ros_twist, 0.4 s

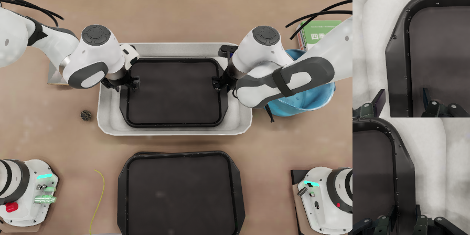R 369 -177 25, 0 11 -99, 2 -99 -11, 34. L 360 215 32, 1 -1 -100, 2 -100 1, 62. Camera 1 3 860, 28 1 -96, 2 -100 0

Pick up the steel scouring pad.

right_twist: {linear: {x: 0.000, y: 0.000, z: 0.000}, angular: {x: 0.00, y: 0.00, z: 0.00}}
right_gripper: {position: 0.000}
left_twist: {linear: {x: -0.046, y: 0.064, z: 0.131}, angular: {x: -0.06, y: 0.11, z: 0.38}}
left_gripper: {position: 0.062}
